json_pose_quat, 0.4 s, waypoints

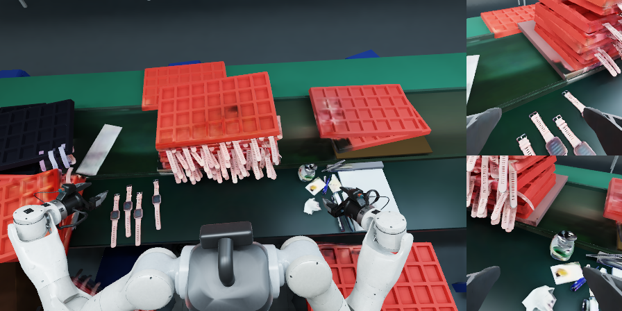R 255 -399 233, 75 31 -58, 39 -92 1, 82. L 356 502 222, 69 -42 -59, -50 -87 3, 82. Camera -105 -18 1165, 52 -2 -86, -7 -100 -2
{"right": {"position": [0.255, -0.399, 0.233], "rotation": [0.089, -0.870, -0.178, -0.451], "gripper": 0.082}, "left": {"position": [0.356, 0.502, 0.222], "rotation": [0.130, 0.862, -0.223, 0.436], "gripper": 0.082}}

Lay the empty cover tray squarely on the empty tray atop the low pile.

{"left": {"position": [0.373, 0.461, 0.234], "rotation": [0.060, 0.825, -0.287, 0.483], "gripper": 0.077}}
